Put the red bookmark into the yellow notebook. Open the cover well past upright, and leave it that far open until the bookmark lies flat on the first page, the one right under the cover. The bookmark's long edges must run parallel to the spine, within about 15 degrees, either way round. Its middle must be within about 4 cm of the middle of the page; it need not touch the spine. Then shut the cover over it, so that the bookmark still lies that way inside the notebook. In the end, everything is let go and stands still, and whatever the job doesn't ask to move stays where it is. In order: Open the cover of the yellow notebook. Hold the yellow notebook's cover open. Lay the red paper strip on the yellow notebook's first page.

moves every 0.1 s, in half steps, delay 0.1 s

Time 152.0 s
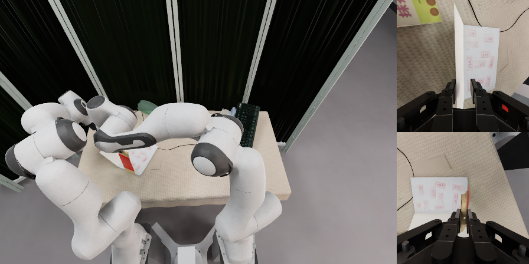C555 R412731386500600500461500408009e518639336 L384760416549584479578446468022e390644334

R510514551
R515522549
R523530566500498500491
R515520547
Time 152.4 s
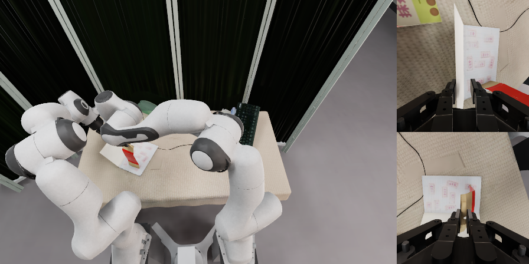C555 R416735397500600500462500408009e518641340 L384760416549584479578446468022e390644334

R509522539
R511528541e489512509
R522542562e490520521
R513530545
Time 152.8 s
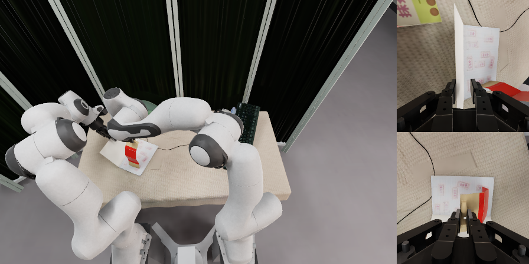C555 R420741406500600500462500407009e518644344 L384760416549584479578446468022e390644334

R508528533
R510534535
R518556551
R513542539
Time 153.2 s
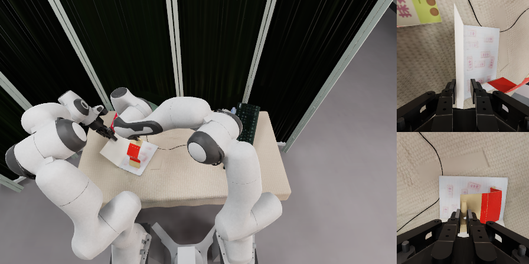C555 R423749413500600499462499407009e517648348 L384760416549584479578446468022e390644334

R508536529
R506538527
R513562539
R508548533
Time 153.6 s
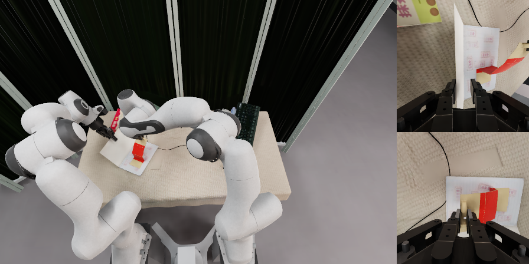C555 R425756418500600499462499407009e517652352 L384760416549584479578446468022e390644334

R504542522
R503544518
R508566523
R504554522
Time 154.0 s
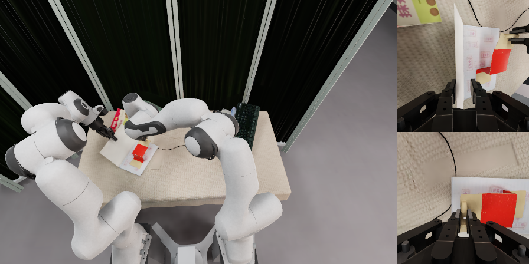C555 R426767422500600499462499407009e516657356 L384760416549584479578446468022e390644334

R501534516
R499522510
R503534510
R501534512
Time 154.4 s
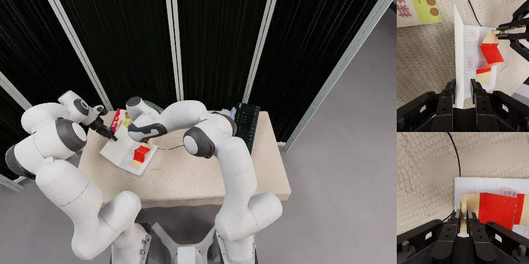C555 R427776424500600499462499407009e514662360 L384760416549584479578446468022e390644334

R501522510
R500514506
R500514506
R499518508
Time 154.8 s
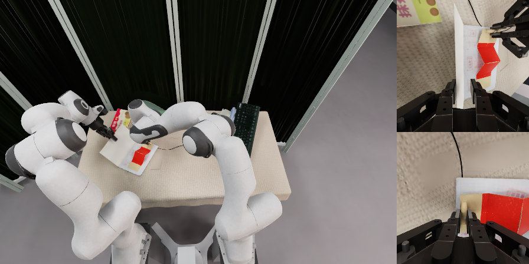C555 R427779425500600499462499407009e514664361 L384760416549584479578446468022e390644334

R499516508
R499516508
R500510506
R500504506
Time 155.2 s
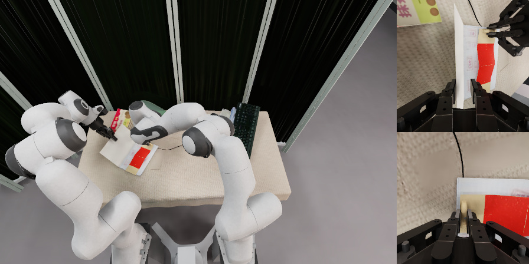C555 R427783425500600499462499407009e513666362 L384760416549584479578446468022e390644334

R500500506
R500500504
R502502504
hold
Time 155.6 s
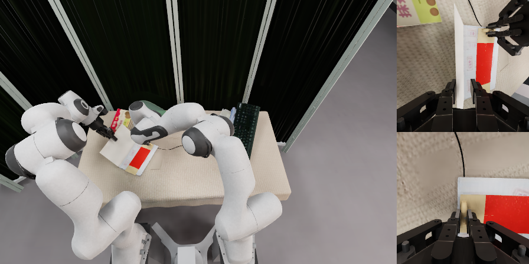C555 R427783426500600500462499407009e513666362 L384760416549584479578446468022e390644334

hold
hold
hold
hold
R500500500500500500517
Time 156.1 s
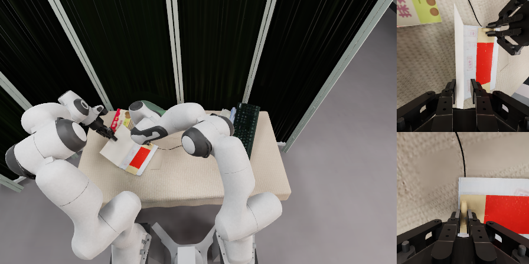C555 R428783426500600500462500407009e513666362 L384760416549584479578446468022e390644334

R500500500500500500517
R500500500500500500516
R500500500500500500508
hold
